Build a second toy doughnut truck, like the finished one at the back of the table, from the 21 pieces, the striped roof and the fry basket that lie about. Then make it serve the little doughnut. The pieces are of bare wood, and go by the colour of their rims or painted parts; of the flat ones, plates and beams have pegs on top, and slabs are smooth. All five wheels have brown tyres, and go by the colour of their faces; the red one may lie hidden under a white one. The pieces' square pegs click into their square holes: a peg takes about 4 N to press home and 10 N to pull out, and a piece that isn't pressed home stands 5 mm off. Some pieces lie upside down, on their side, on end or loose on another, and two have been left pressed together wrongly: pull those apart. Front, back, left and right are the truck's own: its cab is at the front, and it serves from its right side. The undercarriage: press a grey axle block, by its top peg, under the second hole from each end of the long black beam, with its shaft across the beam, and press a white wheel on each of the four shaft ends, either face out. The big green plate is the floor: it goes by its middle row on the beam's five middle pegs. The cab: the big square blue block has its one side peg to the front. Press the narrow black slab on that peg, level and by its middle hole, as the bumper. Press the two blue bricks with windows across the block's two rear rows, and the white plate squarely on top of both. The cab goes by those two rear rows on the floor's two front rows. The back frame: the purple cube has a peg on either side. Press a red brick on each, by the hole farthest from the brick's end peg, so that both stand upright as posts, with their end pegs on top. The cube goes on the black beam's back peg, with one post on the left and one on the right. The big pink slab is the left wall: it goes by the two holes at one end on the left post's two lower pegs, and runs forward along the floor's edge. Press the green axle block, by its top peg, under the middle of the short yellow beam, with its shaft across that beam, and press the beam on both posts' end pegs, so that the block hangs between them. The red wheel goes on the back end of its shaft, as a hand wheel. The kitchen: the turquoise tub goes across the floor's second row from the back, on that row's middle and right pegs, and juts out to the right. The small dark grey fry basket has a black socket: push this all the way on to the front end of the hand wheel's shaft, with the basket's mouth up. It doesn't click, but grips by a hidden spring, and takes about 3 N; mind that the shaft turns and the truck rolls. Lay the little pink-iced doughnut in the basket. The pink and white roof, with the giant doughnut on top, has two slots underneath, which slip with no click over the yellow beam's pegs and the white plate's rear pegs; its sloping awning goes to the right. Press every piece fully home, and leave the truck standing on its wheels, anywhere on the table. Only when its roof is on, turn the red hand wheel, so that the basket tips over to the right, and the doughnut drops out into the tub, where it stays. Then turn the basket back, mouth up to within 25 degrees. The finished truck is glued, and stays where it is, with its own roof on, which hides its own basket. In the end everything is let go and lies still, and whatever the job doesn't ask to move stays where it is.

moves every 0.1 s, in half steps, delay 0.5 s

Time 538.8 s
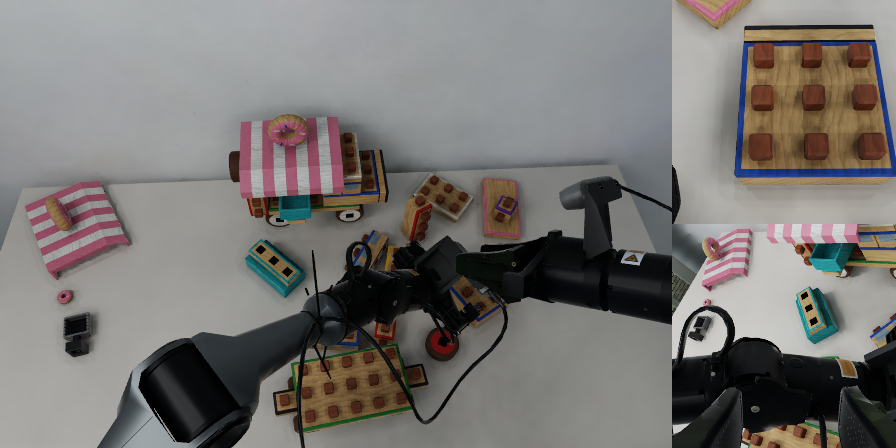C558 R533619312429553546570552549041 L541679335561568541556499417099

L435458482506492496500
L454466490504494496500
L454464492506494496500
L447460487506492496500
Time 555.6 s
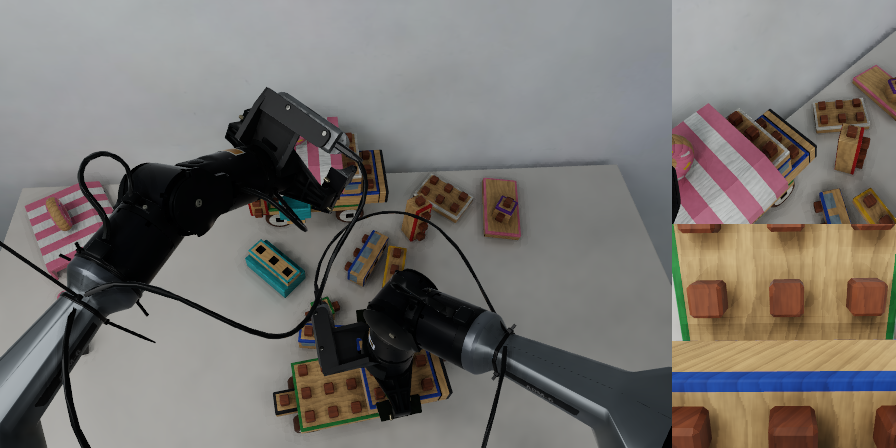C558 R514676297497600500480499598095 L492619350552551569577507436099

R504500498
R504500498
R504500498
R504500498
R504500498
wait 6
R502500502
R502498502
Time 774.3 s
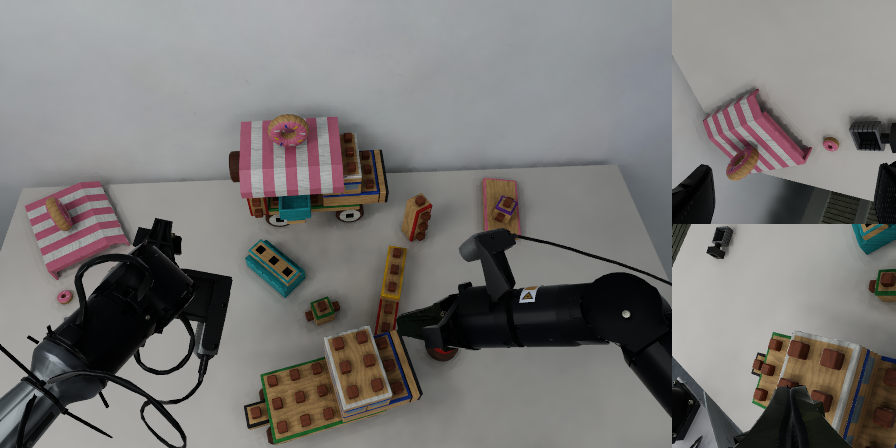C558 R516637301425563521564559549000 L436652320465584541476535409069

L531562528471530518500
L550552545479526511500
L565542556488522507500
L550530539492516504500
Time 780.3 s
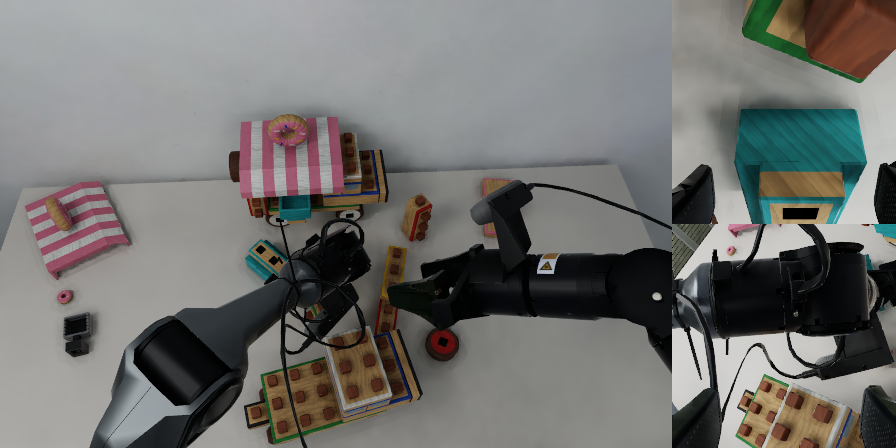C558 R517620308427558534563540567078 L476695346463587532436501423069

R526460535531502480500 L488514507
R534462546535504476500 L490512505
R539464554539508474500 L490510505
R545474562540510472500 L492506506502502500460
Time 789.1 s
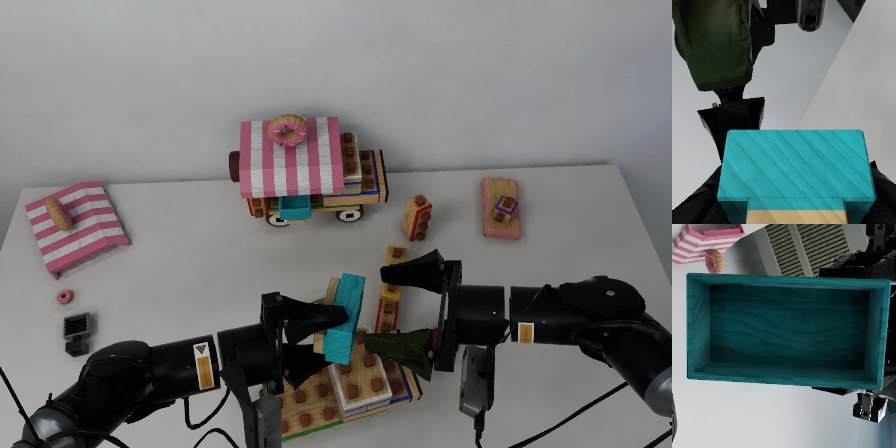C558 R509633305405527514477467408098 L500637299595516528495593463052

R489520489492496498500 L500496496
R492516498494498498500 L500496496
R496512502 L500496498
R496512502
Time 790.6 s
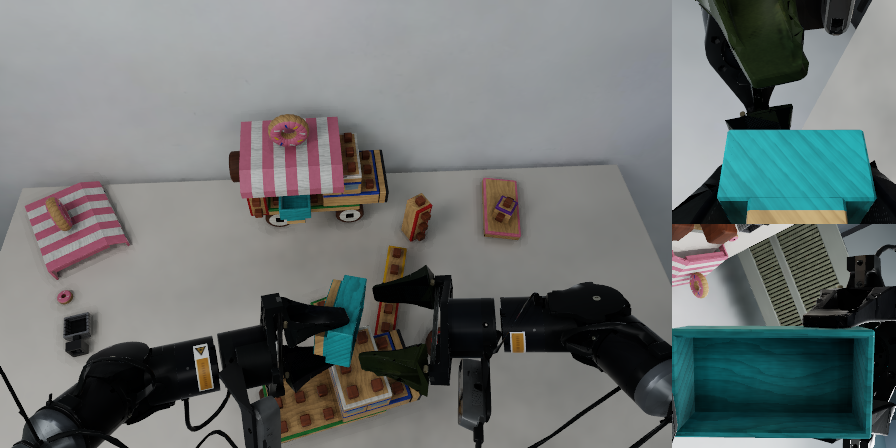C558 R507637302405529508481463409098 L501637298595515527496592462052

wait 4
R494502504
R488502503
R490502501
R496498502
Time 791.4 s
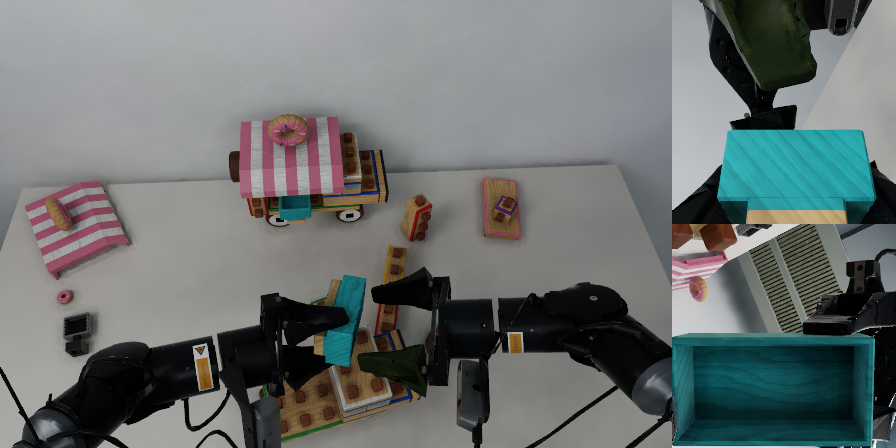C558 R507638302405529508481463409098 L501637298595515527496592462052

R500496502
hold
hold
hold
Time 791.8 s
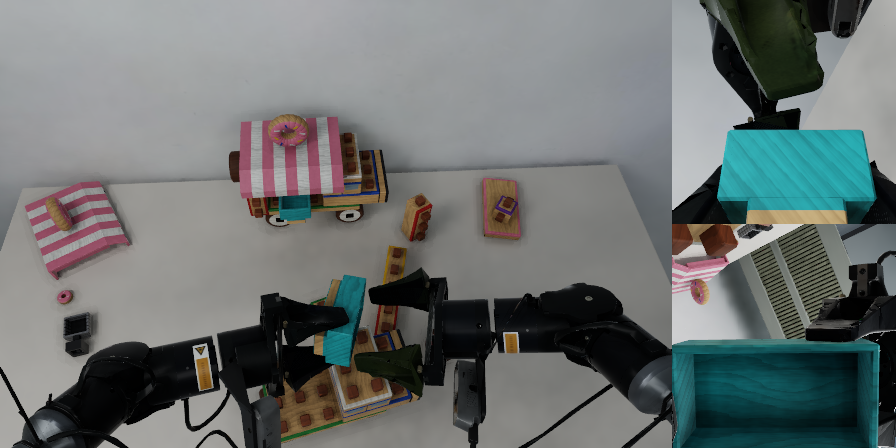C558 R506639302405530508480462409098 L501637298595515527496592462052

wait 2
R506498500
R510496501
R508498504500498502500
R506502506500494502500
R502502504500492504500
R500502504502494504500
R500498500502494502500
R500496500
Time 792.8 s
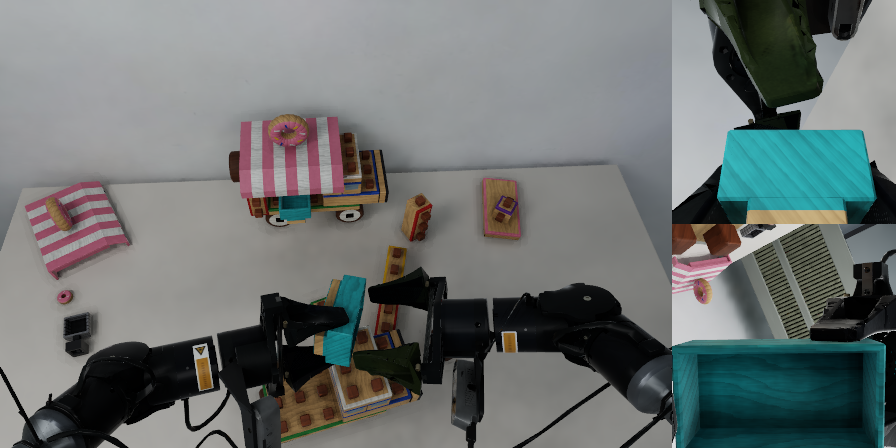C558 R506639303405530509480462410098 L501637298595515527496592462052

R500492500
R500494498
R500494498
R500494498
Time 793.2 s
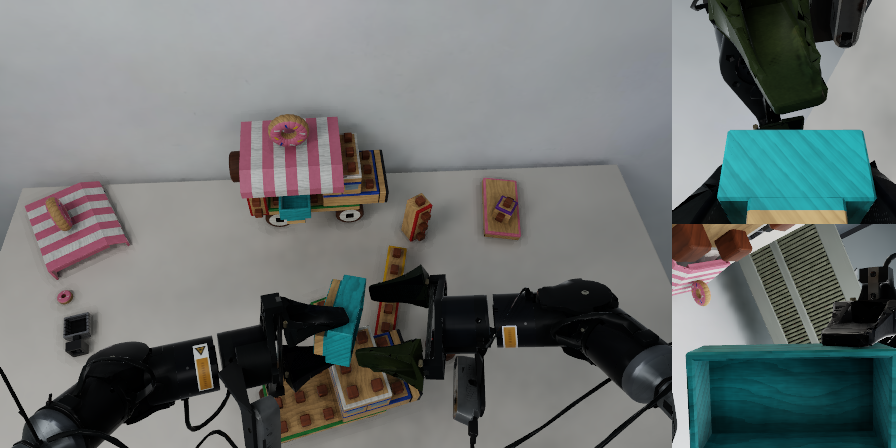C558 R506640304405529507482463409098 L501637298595515527496592462052

R502494498
R502494498
R500494498
R500494496
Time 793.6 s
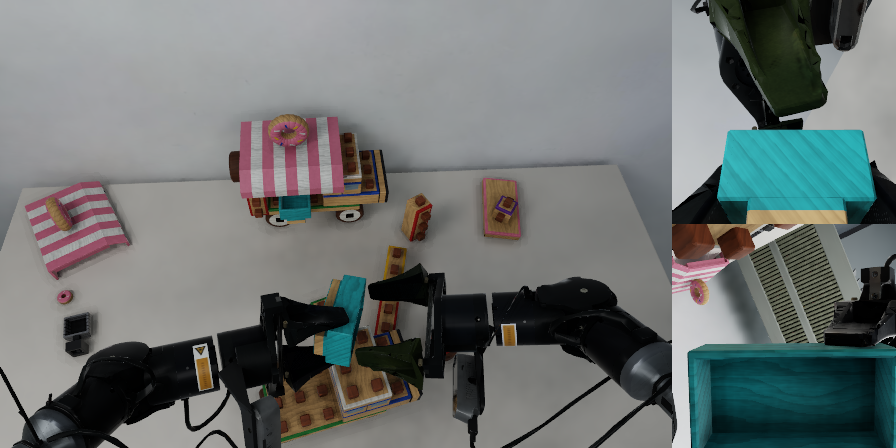C558 R506640304404529507483463409099 L501637298595515527496592462052

R500494496
R500494496
R500494496
R500496496
R500496498
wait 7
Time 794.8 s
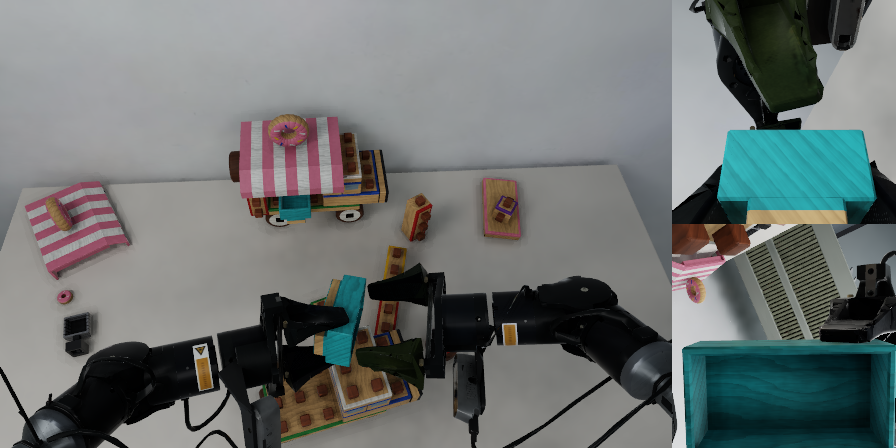C558 R506639304404528506483463409099 L501637298595515527496592462052

R498500500
R496502502498502500500
R490502501
R486504503
R482506505
R480506507
R480504507
R479504509
R486502507
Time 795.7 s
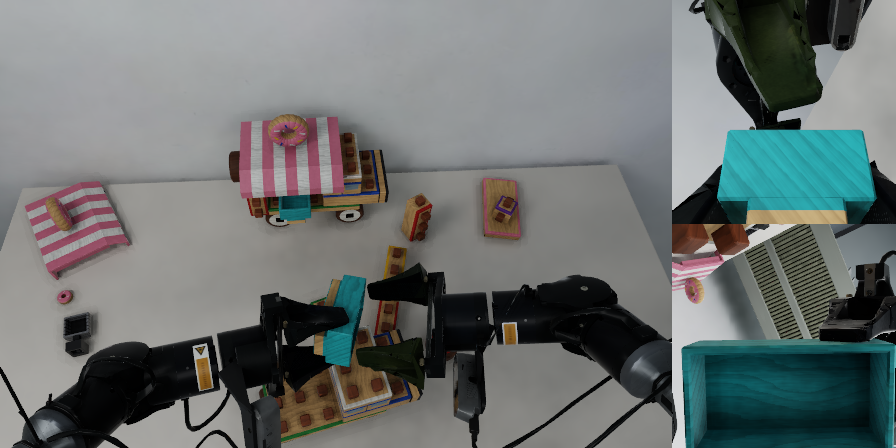C558 R506640304404528505484462409099 L501637298595515527496592462052

R486502507
R486502507
R484504507
R486504505
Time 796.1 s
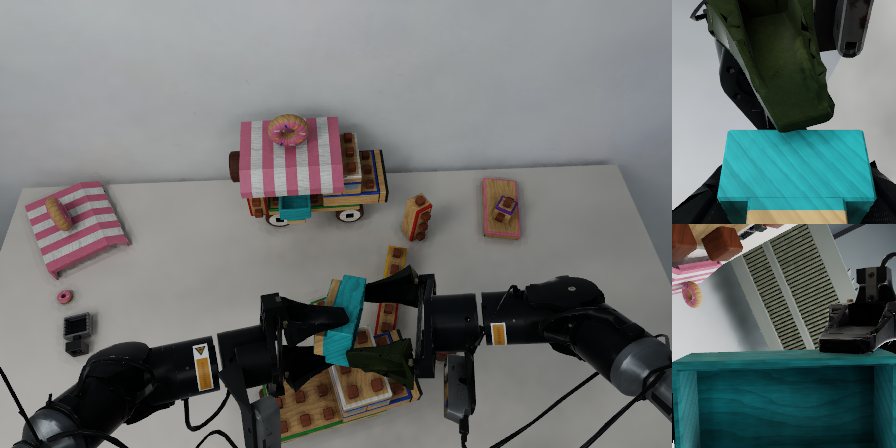C558 R503640304404528505484461409099 L501637298595515527496592462052

R488504505
R490502505
R494502506
R496500506
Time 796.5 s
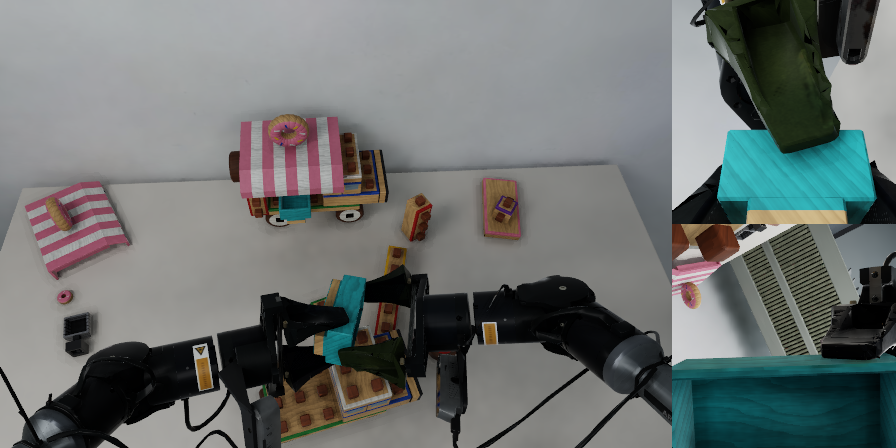C558 R501641304404528505484461410099 L501637298595515527496592462052

R496500506
R496500506
R496500504
R496500504
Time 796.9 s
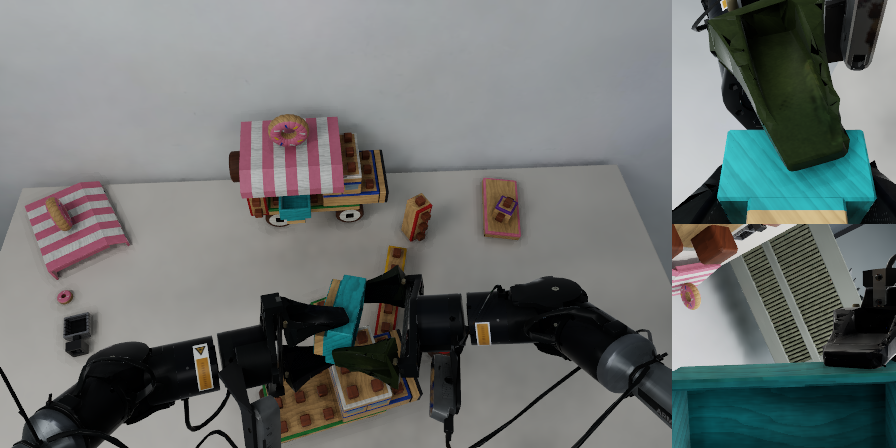C558 R500641304404528505484461410099 L501637298595515527496592462052

R498500504
R498500506
R498500506
R498500506
R498500504
R498500504
R498502504
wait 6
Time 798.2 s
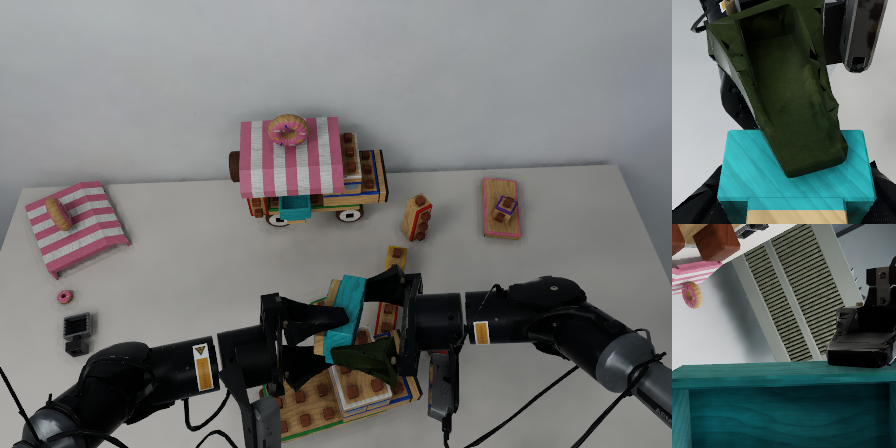C558 R499641305404528505483461409099 L501637298595515527496592462052

hold
hold
hold
R500500498500500500460
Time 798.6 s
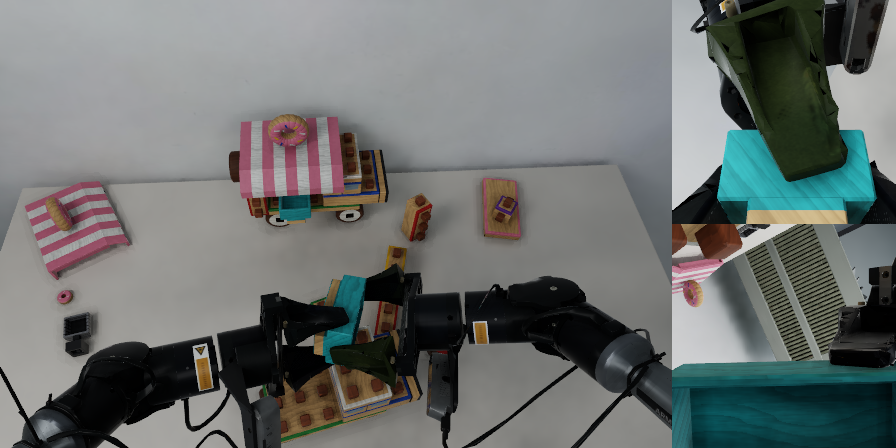C558 R499641305404528506483462409099 L501637298595515527496592462052

R500500498500500500460
R502500500500500500460
R502500500500500500460
R500502500500500500460
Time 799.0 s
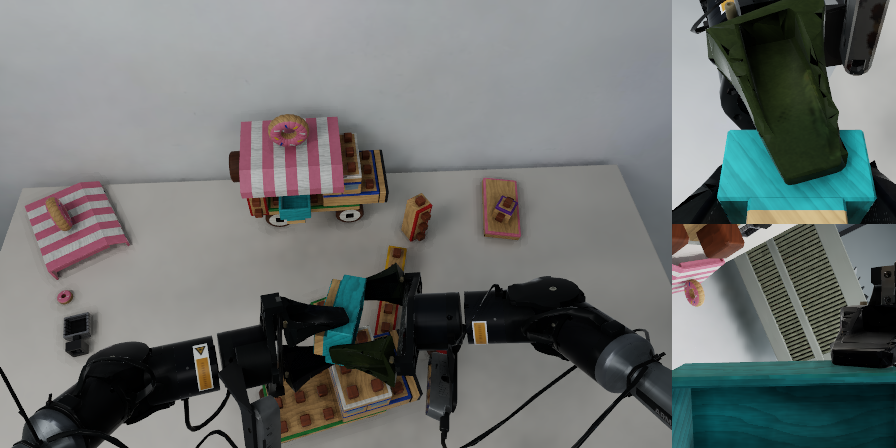C558 R499641305404528506483462409097 L500637298595515527496592462052

hold
hold
hold
hold
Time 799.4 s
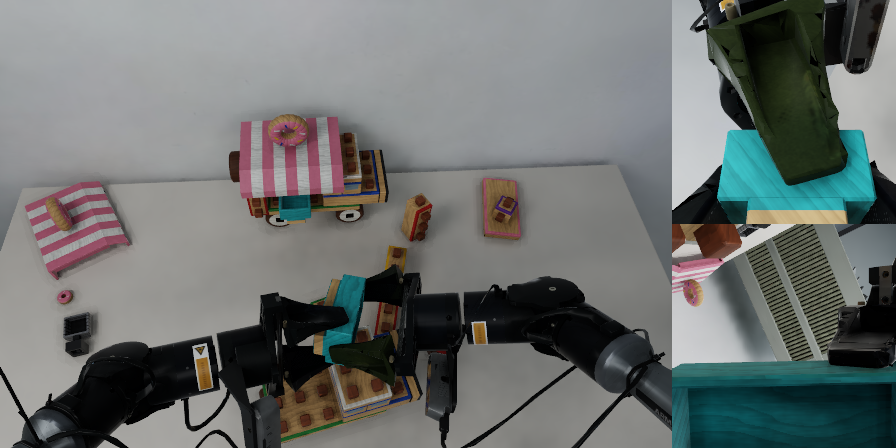C558 R499641305404528506483462409095 L500637298595515527496592462052

L500500498500502500515
L500500498500502500515
L500500498500502500512
hold
L498504502
L498504504
L498504502
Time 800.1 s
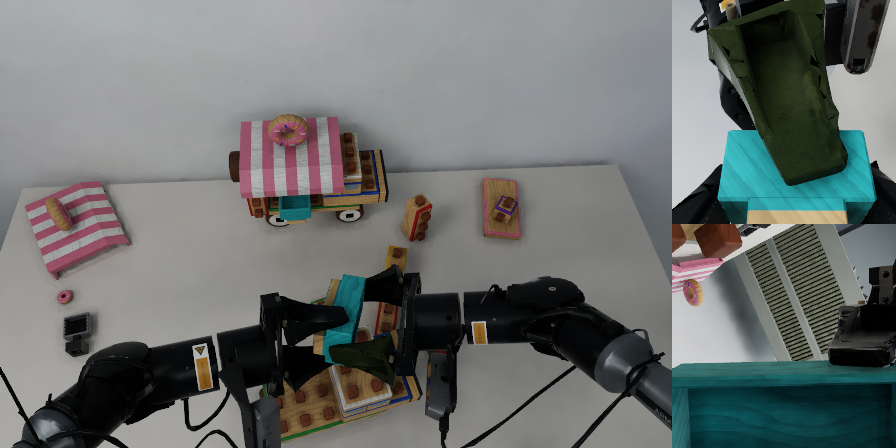C558 R499641305404528506483462409095 L501637298595515527496592462064

L500504502
L500504502
L500504502
L492504500
L486504499
L474502495
L467502488
L467504484
L469506484
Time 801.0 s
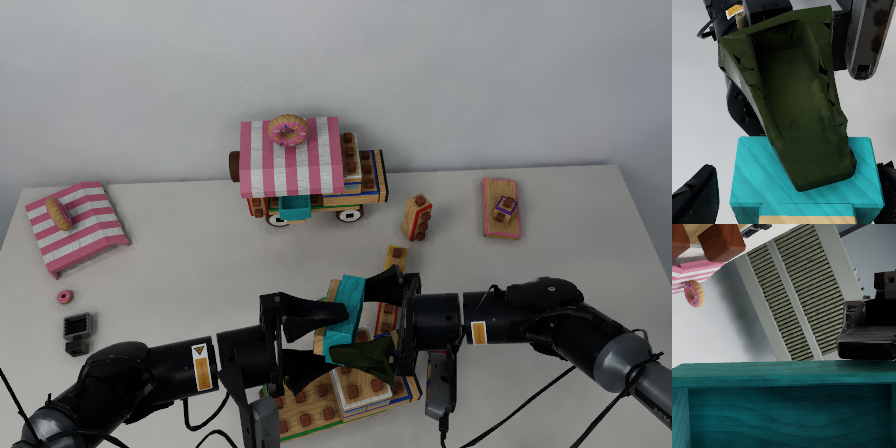C558 R499642305404528506483462409095 L500636298595514526497592462065

L477508489
L482510491498498504500
L483502485504494504500
L481494477510490507500
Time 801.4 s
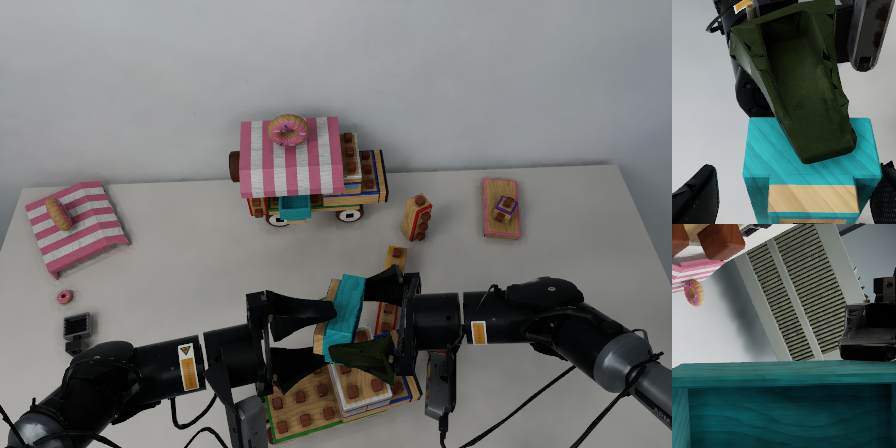C558 R499641305404528506483462409095 L496635297595513527498593463065

L472486468522484509500
L462482464527476511500
L454480465531470512500
L449480473532466510500
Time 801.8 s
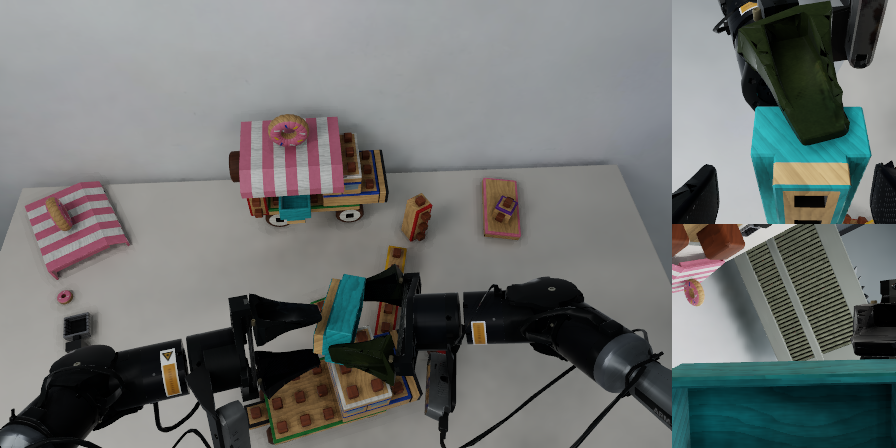C558 R499641305404528506483462409095 L493634296595513527498593464065

L447478489528462505500
L444474503526458501500
R501486514504506502490 L437466523520454497500
R501474528508514502490 L432458536516452493500
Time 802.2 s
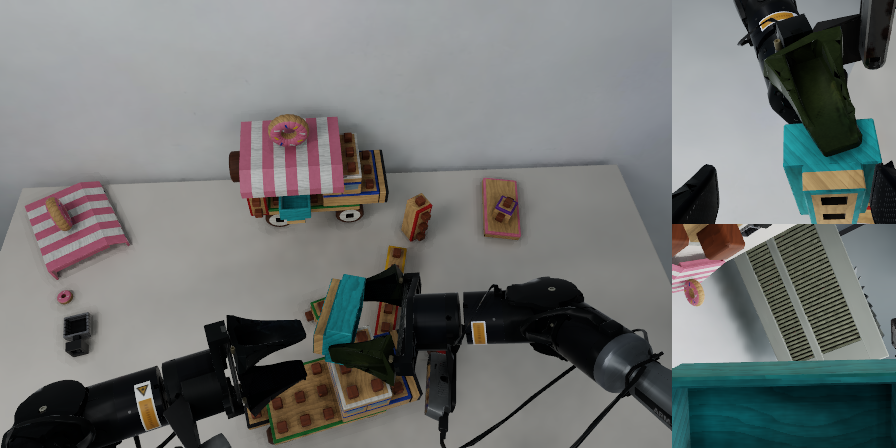C558 R499641305404528506483462409095 L488627289592509538499598480065

R501474526508512502490 L448476533506464496500
R503452550512524505490 L446472541502464494500
R506430568516534507490 L439458551503460490500
R512410583517542511490 L425442558501454484500
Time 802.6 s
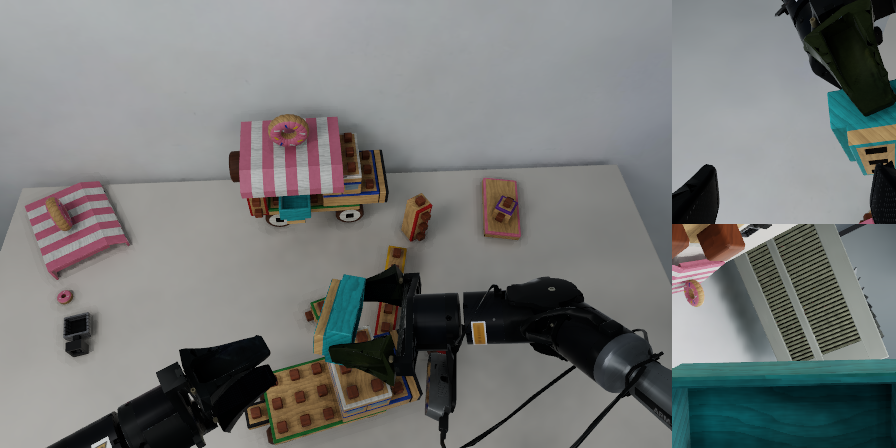C558 R499641305404528506483462409095 L479620287583500556502600498065

R517398587517546515490 L412438563501450480500
R524400575513544517490 L415446556499454482500
R527404566511540517490 L421454546497458482500
R525416553507534514490 L432464536497464486500
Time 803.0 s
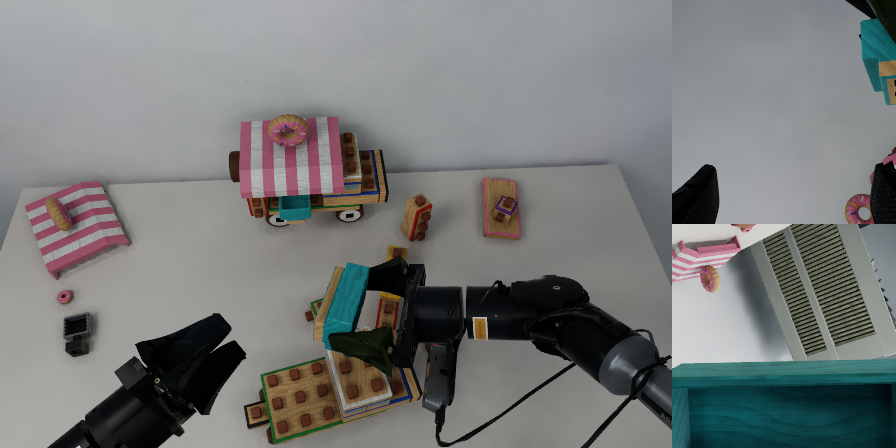C558 R500635312406526521471469409095 L470613293568493573508600503065

R528416546507532514490 L432466536495466486500
R532414542507532516490 L432466536495466484500
R534414538507532518490 L436464535495468484500
R542396534507534522490 L455454556495478484500
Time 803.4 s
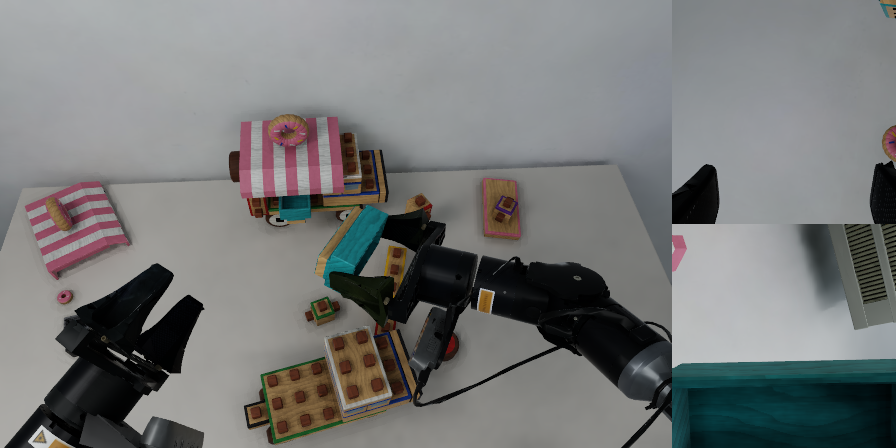C558 R503623323411519541455474414095 L459604300551486585517598506065

R550380533506538528490 L474442577497488486500
R551378521506532530490 L496450576498500492500
R548386509506526530490 L513464561500508496500
R542396500504520528490 L523476549500512500500
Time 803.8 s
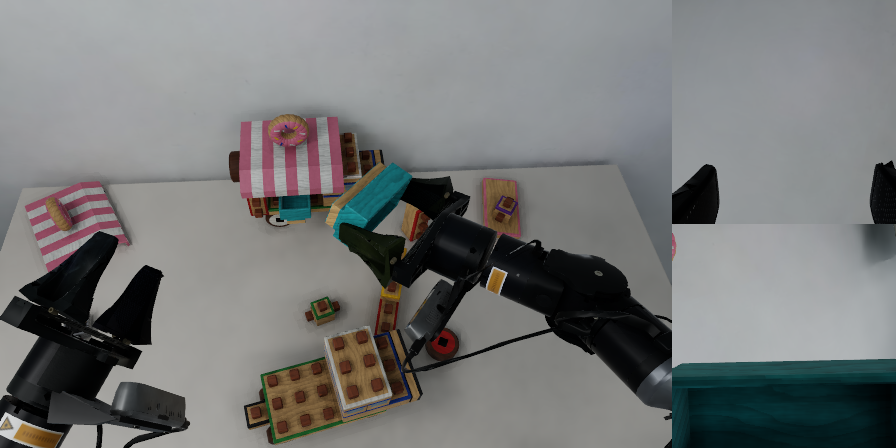C558 R508611329418511556443474422095 L450597304535482592526596509065

R528428499503514520490 L516488535500508504500
R528428494503510522490 L510494529500506504500
R531422488503510524490 L509498524
R535406482504510528490 L509498526500504502500
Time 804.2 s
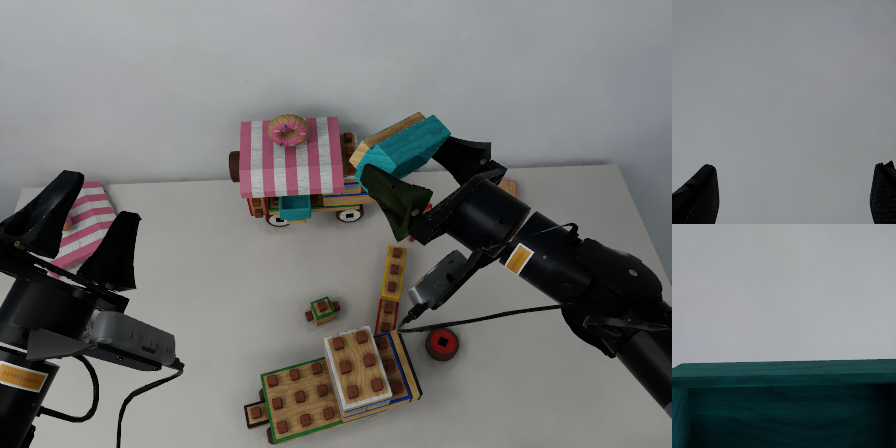C558 R516593332429497570434469432095 L448587315532480592533594509065

R529424486505508522490 L505500522
R544442498499518520490 L503502514
R561454511491528520490 L499504510
R577474526485538515490 L497504510
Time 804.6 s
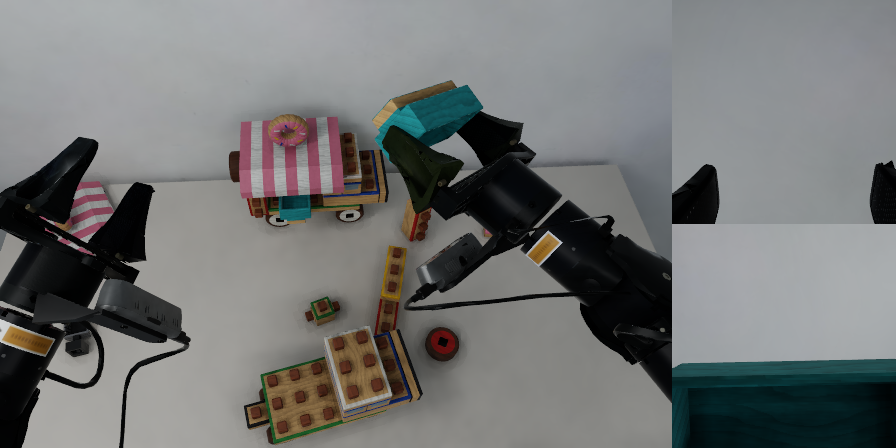C558 R520585332433490574433464435095 L450585319536479591533594509065

R584492535481544511490 L497504510
R586506533479544511490 L497504510
R589512529477544511490 L497506510
R574484508483532523490 L497506510
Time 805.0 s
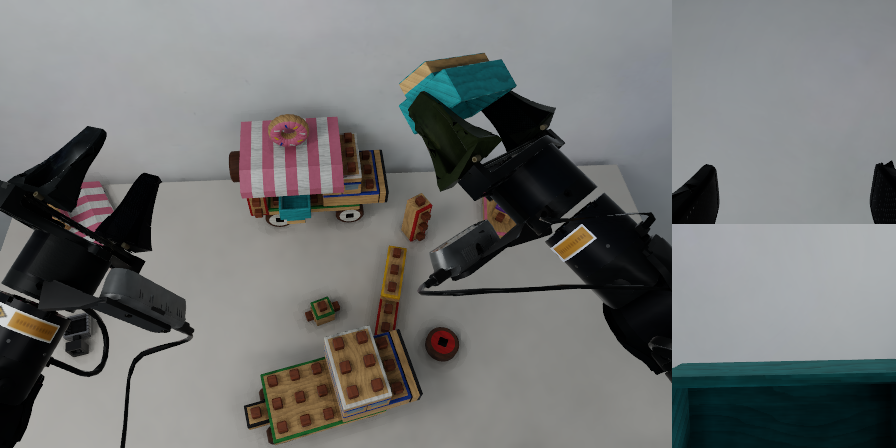C558 R525576331441483579432458440095 L451585320538478590533594509065

R559456489488522535490 L497506510
R531436478492508546490 L497506510
R511432473493500552490 L497506510
R495442478493494552490 L498506508
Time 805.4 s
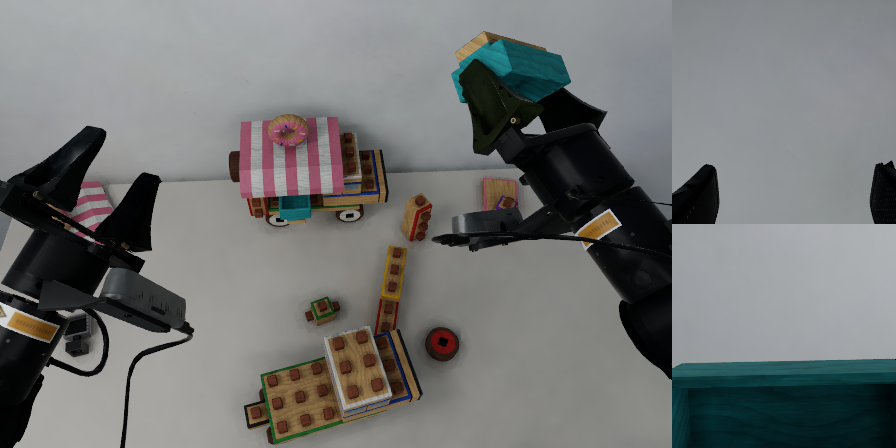C558 R539578336462491592422449464095 L451584320538478590533594509065

R487452483491490552490 L498504508
R483458489489488550490 L498504508
R476466495485488547490 L498504506
R480480499488490535490 L498504506
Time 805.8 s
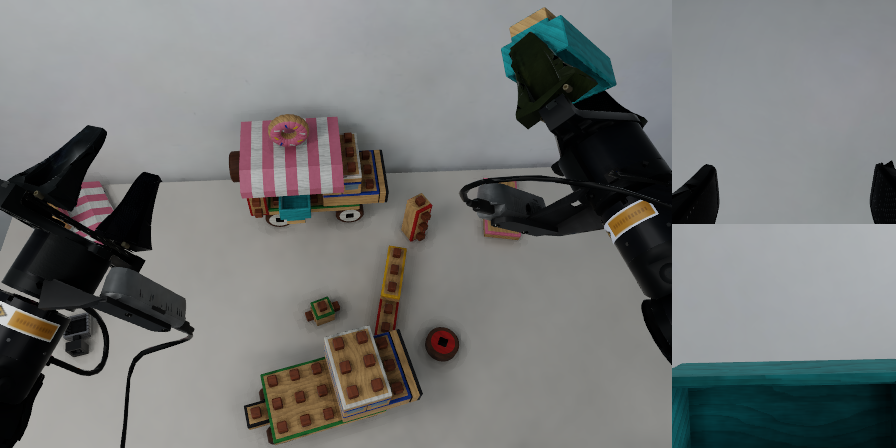C558 R545572334472492596431433474095 L451585320538478590533594509065

R482486501486492531490 L498504506
R484486501488494529490 L498504506
R482484501488494529490 L498504506
R488488501491496522490 L498504506
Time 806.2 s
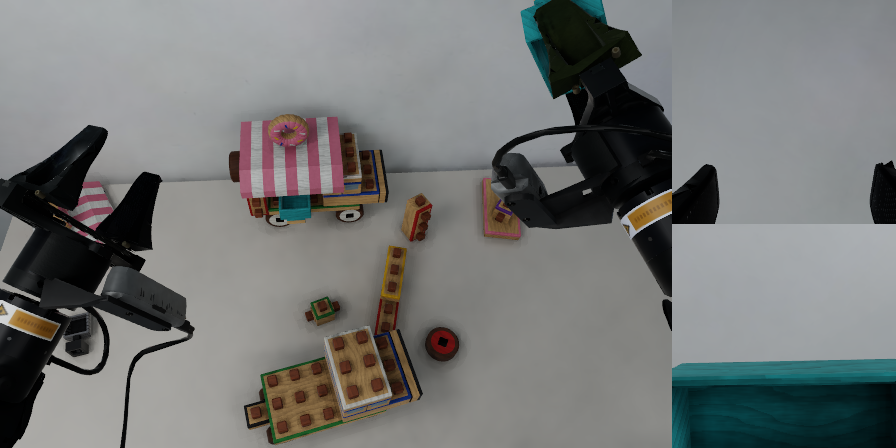C558 R542565332469488594453416474095 L451585321538479590532594509065

R490488501491496520490 L498502506
R488488501489494523490 L498502504
R484488499489494527490
R484488499489494525490
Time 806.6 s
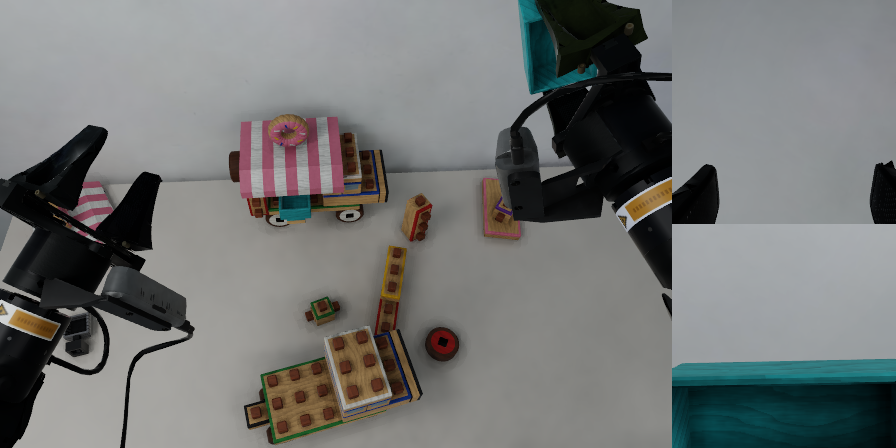C558 R538564331467490594469408479095 L451585321538479590532594509065

R490492501493496518490
R496492502498498508490
R498494502
R498494502
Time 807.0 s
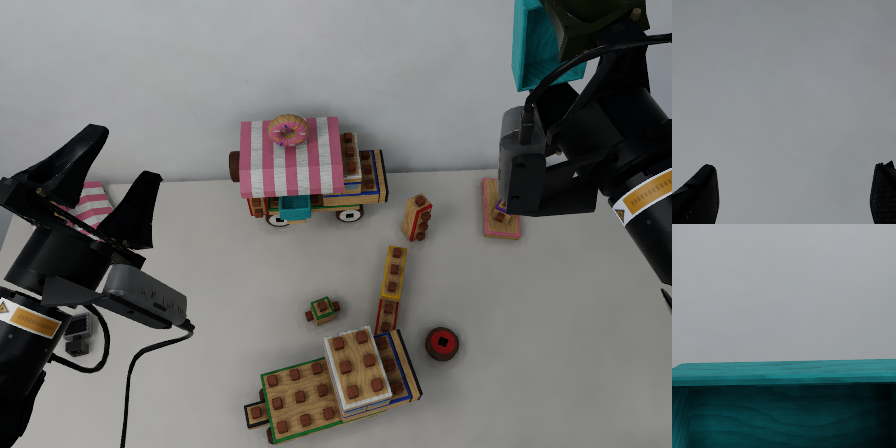C558 R536563331465491593478404482095 L451585321538479590532594509065

R498492502
R498492502
R498492502
R498492502
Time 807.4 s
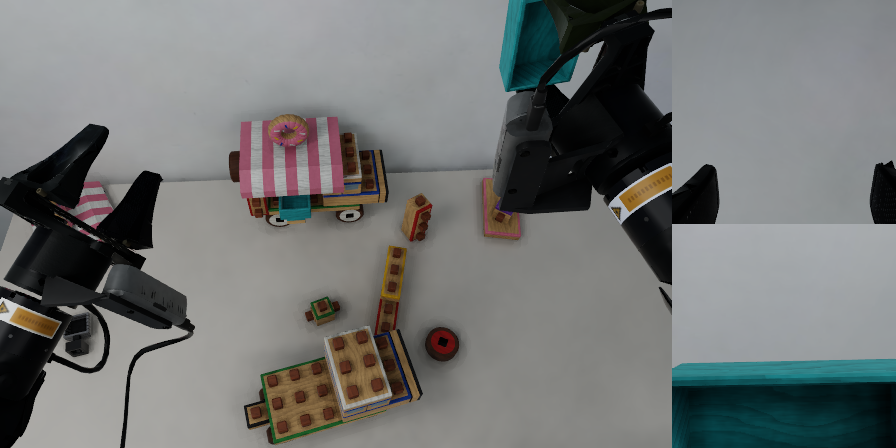C558 R535563331464491593483403485095 L451585321538479590532594509065

R498492502
R498492502
R498492502
R498492502
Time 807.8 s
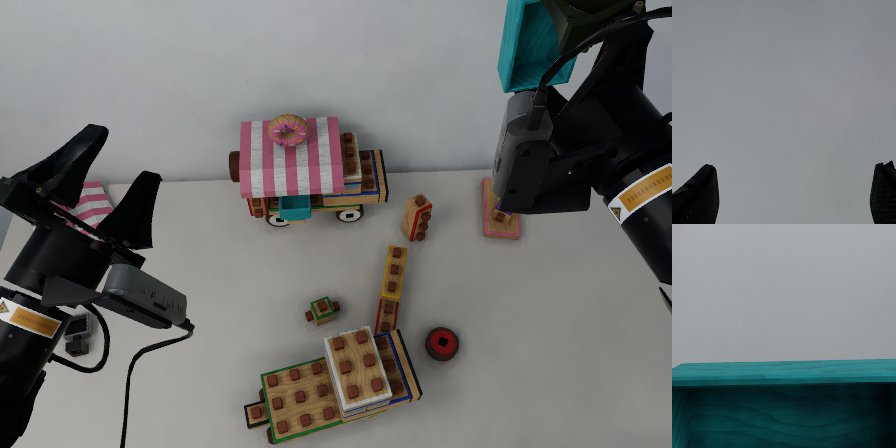C558 R535563331464492593484403485095 L451585321538479590532594508065

R498492502
R500494502
R500494502
R498494502
R500494500
R500494500
R500494500
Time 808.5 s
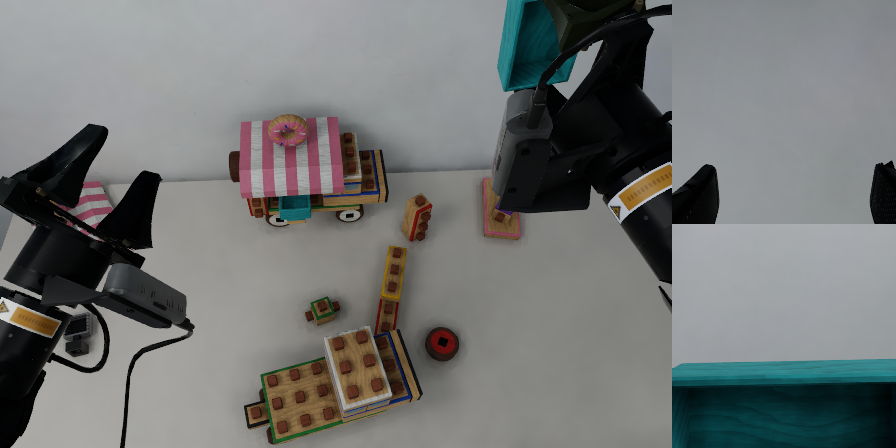C558 R535562331464491593484402485095 L451585321538479590532594508065

R500494500
R500494500
R500496502
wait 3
R490494499491498516490
R480490497484494529490
R474492495478490539490
R472496493474488541490
R468500490472488543490
R469500488470488542490
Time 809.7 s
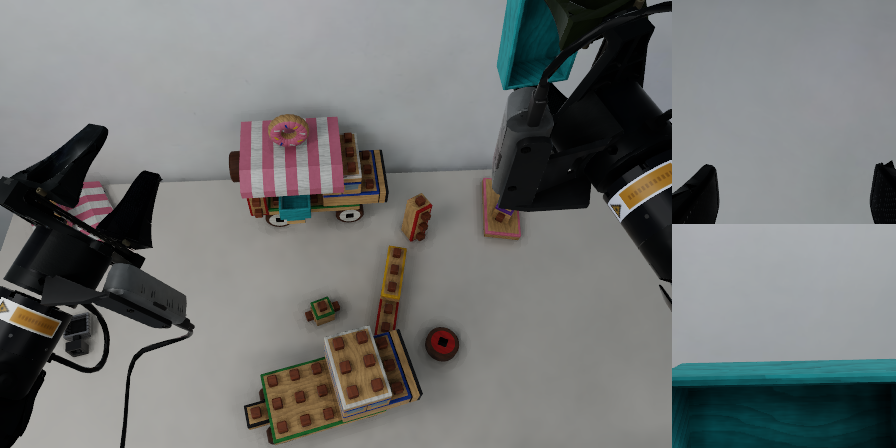C558 R535562331464491593485402485095 L451585321538479590532594508065

R466504490470490540490
R464508490468490538490
R454526492464488534490
R446540493460488530490
